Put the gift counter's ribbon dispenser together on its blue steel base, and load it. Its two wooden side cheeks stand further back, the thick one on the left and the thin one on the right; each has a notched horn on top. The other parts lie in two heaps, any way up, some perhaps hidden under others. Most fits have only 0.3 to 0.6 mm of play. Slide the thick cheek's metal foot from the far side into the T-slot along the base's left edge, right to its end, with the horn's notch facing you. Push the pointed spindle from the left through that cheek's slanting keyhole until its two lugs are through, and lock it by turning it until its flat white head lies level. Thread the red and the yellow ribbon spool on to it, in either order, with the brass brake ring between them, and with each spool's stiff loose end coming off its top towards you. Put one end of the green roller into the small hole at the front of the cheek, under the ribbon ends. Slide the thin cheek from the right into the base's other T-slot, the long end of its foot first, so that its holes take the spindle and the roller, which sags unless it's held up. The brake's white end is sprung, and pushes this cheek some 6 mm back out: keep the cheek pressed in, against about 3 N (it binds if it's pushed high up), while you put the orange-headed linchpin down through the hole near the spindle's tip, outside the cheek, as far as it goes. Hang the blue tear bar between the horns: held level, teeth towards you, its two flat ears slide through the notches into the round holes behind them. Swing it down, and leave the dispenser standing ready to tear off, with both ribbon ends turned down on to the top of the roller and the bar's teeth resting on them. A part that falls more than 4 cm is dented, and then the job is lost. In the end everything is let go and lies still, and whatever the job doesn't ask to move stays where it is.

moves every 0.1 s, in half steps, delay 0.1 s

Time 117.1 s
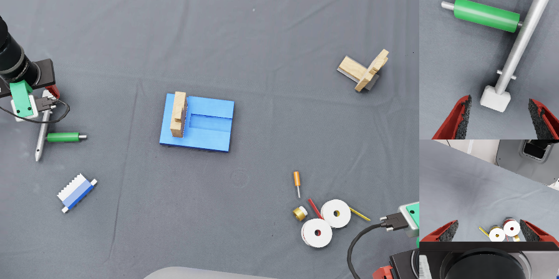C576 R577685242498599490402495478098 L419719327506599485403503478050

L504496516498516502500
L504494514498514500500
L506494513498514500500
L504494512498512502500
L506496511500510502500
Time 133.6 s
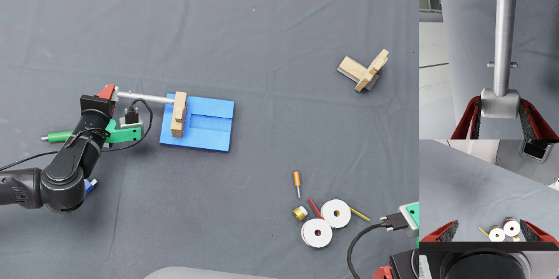C576 R577685242498599490402495478098 L455713326517556581491583444032

L531502494
L534502495
L526502497
L524500497
L528502496
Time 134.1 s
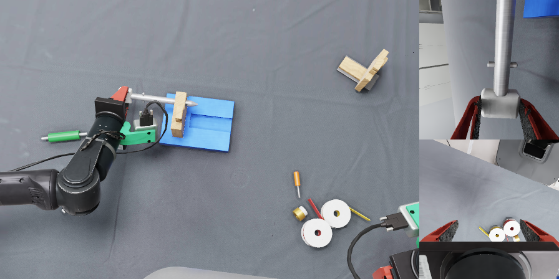C576 R577685242498599490402495478098 L461713325517556581491583444032

L538502495
L536502495
L534502495
L534504495
L534504497
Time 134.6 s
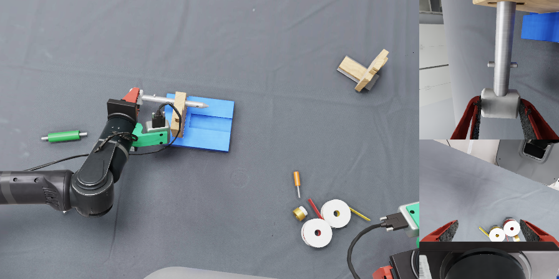C576 R577685242498599490402495478098 L467713324518556581491583444032

L532504498
L528502498
L524502499
L518502500
L516504500
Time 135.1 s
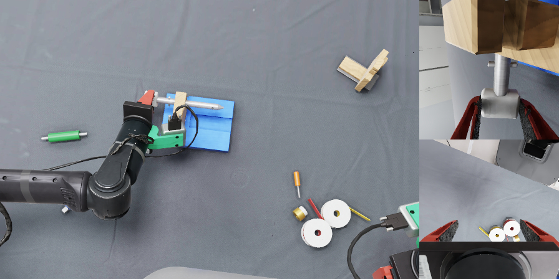C576 R577685242498599490402495478098 L474713323518556581492583444032

L516502502
L510502501
L504502501
L499502504500498500514
L497504504500498500514
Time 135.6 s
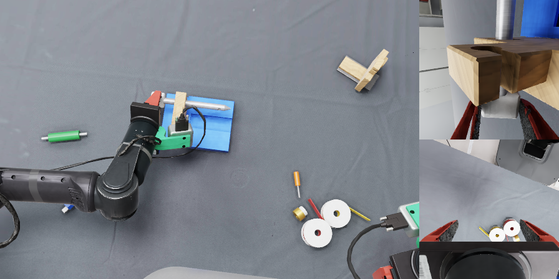C576 R577685242498599490402495478098 L477713323519556580492583444032

L496502503500498500511
L494502503
L492502503
L494502503
L496502503
L492500503
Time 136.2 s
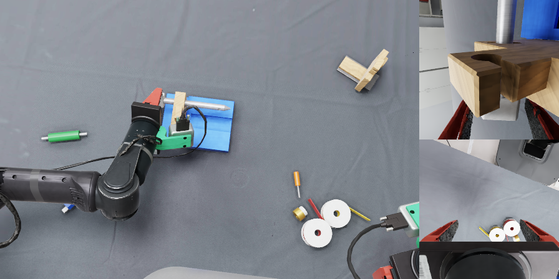C576 R577685242498599490402495478098 L477713323519556580492583444044

L486498504
L486498504
L484498502
L486498502
L488496504
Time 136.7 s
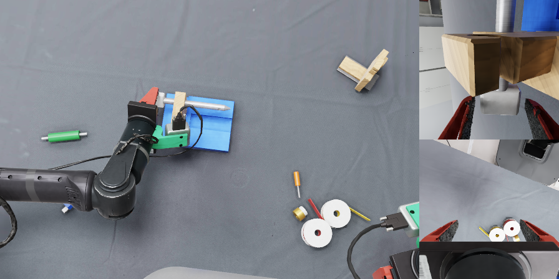C576 R577685242498599490402495478098 L475713323519556580491583444044

L488496504
L492496503
L492496501
L494498501
L494498501
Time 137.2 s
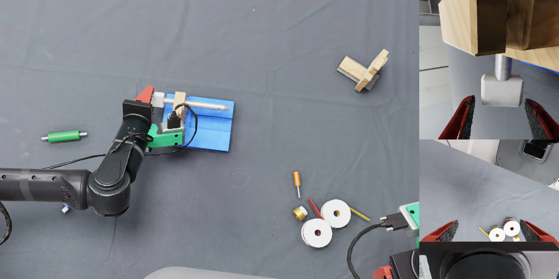C576 R577685242498599490402495478098 L473713324518556581491583444044

L494498501
L494498501
L494496501
L494496501
L494496501
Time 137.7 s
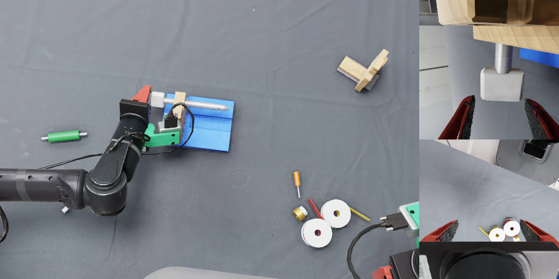C576 R577685242498599490402495478098 L471713324518556581491583444044

L494498501
L496498501
L496498501
L494498501
L494496501
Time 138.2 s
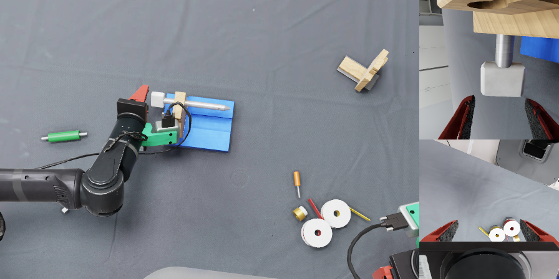C576 R577685242498599490402495478098 L470713325518556581491583444044

L496496501
hold
hold
hold
L500498498498502500463
L500500500498500500463
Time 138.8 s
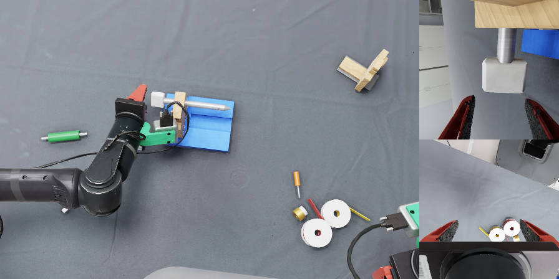C576 R577685242498599490402495478098 L470713325518557580492582444037

L498498500500500500477
hold
hold
hold
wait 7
L510504499502500500540
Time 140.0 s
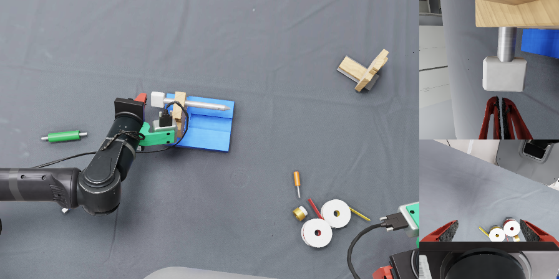C576 R577685242498599490402495478098 L470713325519557580492582444004

L518506498504500501540
L514506496502500502527
L511508494500502500508
L504506499
L500506500
